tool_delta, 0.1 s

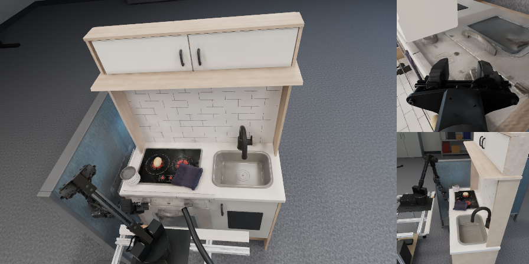R -322 865 407, 78 57 26, -61 79 6, 44. Camera 829, -9 73 67, 99 12 0

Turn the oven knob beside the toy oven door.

R495475485481500509504
